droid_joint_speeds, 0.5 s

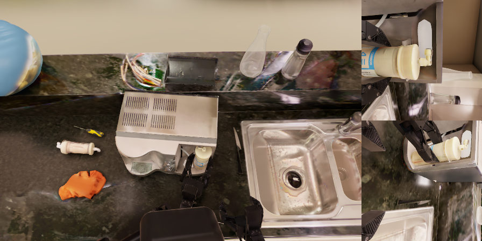R joints 58 -11 -3 -143 -8 23 2, 268 -223 131, 80 13 -58, 14 -99 -1, 103. L joints -9 11 -62 -78 10 -18 39, 434 -108 142, 94 -34 -5, -34 -94 0, 56. Camera 37 -3 1291, 44 -2 -90, -2 -100 1

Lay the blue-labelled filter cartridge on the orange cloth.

[0.00, 0.00, 0.00, 0.00, 0.00, 0.00, 0.00, 0.00, -0.08, -0.03, -0.14, 0.25, -0.11, -0.31, 0.15, 0.66]
